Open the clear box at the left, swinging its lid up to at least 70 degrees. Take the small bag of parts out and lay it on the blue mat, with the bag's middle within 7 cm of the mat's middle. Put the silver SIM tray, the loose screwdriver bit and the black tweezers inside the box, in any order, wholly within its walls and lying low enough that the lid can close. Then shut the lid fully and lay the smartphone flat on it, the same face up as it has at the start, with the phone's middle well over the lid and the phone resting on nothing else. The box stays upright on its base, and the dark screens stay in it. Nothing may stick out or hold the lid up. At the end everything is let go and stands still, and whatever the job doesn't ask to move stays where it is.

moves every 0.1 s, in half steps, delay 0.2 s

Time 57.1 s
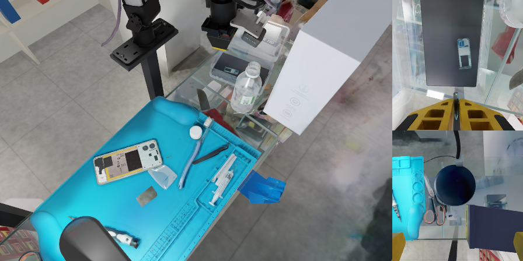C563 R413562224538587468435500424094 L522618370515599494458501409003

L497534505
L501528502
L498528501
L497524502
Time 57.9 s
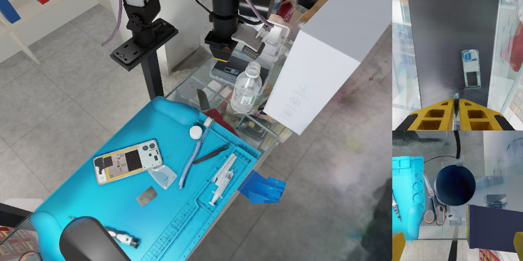C563 R413562224538587468435500424094 L522628371513599494456500410003

L498514501
L498508501
hold
hold
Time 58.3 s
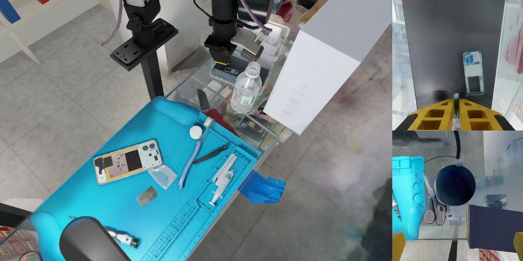C563 R413562224538587468435500424094 L522631371512599495456500410003

hold
L500500500497500500514
L500500500497500500510
hold
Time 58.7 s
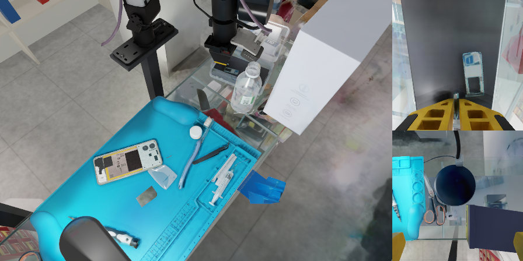C563 R413562224538587468435500424094 L522631371512599494456500410006

hold
L509460498498504494500
L516422495496506488500
L520398490494522487500
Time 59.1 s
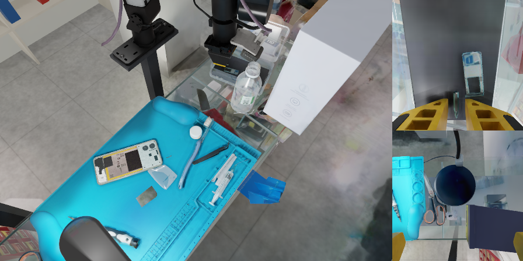C563 R413562224538587468435500424094 L522631371512599494456499410014

L529386485492536481500
L496422488496546488500
L467456493498552494500
L449472490498554494500
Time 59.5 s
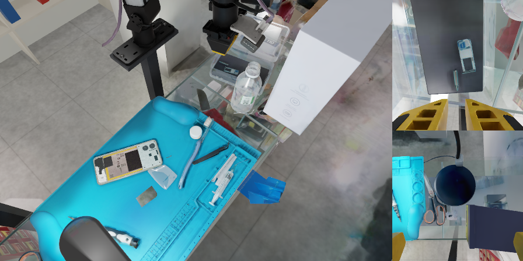C563 R413562224538587468435500424094 L520619372511599492445500417014

L439478487498556494500
L426488484500560497500
L424492484500560497500
L428496480499558498500
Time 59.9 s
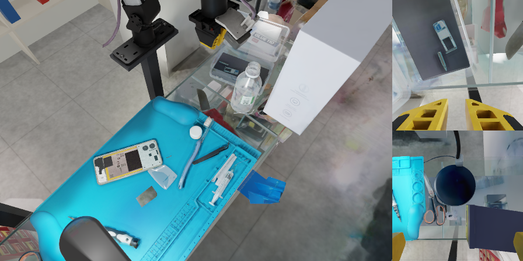C563 R413562224538587468435500424094 L513616372510599490428500431014

L436496474499556498500
L455496462499556498500
L466494453499556498500
L478492446498554497500
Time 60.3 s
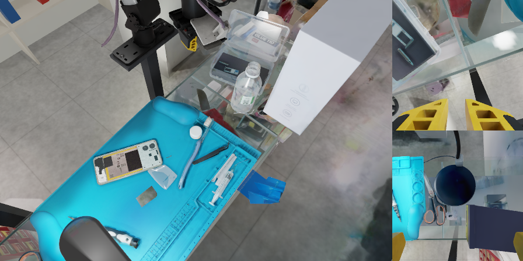C563 R413562224538587468435500424094 L502616368507599488409501459014

L485488438498554497500
L494484431496554495500
L502480425492554493500
L508480420492554493500
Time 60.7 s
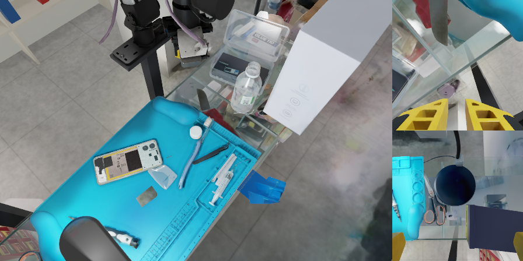C563 R413562224538587468435500424094 L498618362502599489402500482014

L508480420493556495500
L512480415493556495504
L515480412493558495500
L518480410493558495500
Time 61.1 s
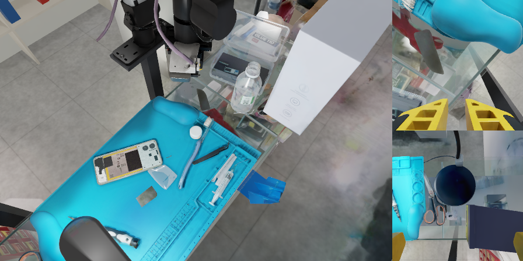C563 R413562224538587468435500424094 L499618352499599489400500509014

L518482410493558495500
L520482408493558498500
L520482408493560498500
L520482408493560498500
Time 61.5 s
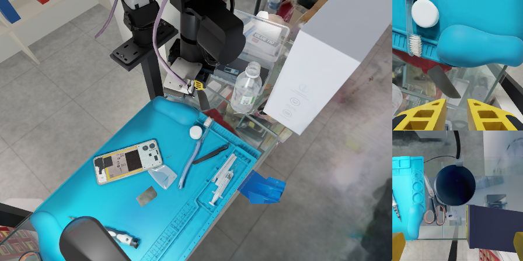C563 R413562224538587468435500424094 L503618338495599491408499539017

L517484408496560498500
L517486408496560498506
L515488409494560499506
L515490412493560498500
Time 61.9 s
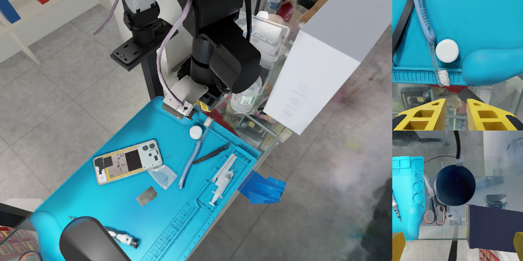C563 R413562224538587468435500424094 L508618325493599493422499563020

L513492413493562498500
L512500415493558498500
L511508420493550498500
L506506439494538499500
